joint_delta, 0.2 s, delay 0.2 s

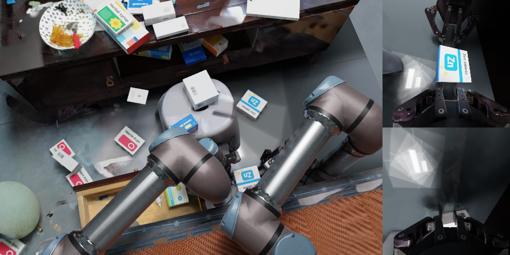R joints 38 -7 106 -158 -80 -140, 331 -383 22, -17 51 -84, -98 2 21, 32. L joints 32 -1 84 -181 -116 -151, 334 -245 22, -31 -32 -89, -95 1 32, 32. Camera 67 2 1695, 31 -8 -95, -24 -97 0

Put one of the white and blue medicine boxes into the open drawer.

R502502502497502502501 L499500498502500499499
